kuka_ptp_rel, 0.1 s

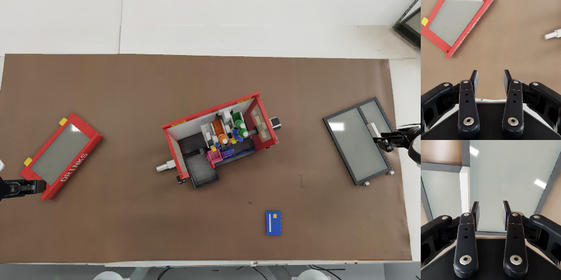R joints -12 11 -13 -119 23 136 114, 577 -608 82, 20 13 -97, -47 88 2, 33. L joints -13 -26 8 -117 4 93 -6, 421 419 341, 0 0 -100, 6 -100 0, 41. Camera 451 20 890, 14 -2 -99, 0 -100 2

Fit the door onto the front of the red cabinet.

R: PTP_REL {A1 -0.09, A2 0.13, A3 -0.12, A4 -0.07, A5 0.32, A6 0.41, A7 0.03}
R: GRIP(32.7)
L: GRIP(40.8)
